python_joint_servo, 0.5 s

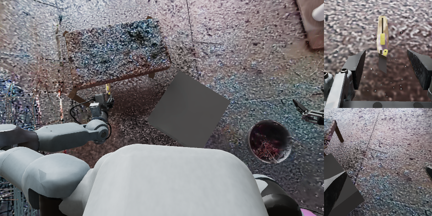R joints -133 50 110 122 51 -33 -51, 307 -449 537, 76 31 -58, 39 -92 2, 101. L joints 40 -29 63 -96 -82 -27 -45, 359 340 89, 69 14 -71, 20 -98 0, 57. Camera 109 14 1202, 18 1 -98, 7 -100 0
right.servo_j([-2.324, 0.866, 1.918, 2.134, 0.899, -0.572, -0.885])
right.gripper.move(0.101)
left.servo_j([0.702, -0.511, 1.100, -1.684, -1.425, -0.473, -0.781])
left.gripper.move(0.057)

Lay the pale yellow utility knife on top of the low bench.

left.servo_j([0.740, -0.563, 1.050, -1.585, -1.420, -0.465, -0.735])
left.gripper.move(0.055)
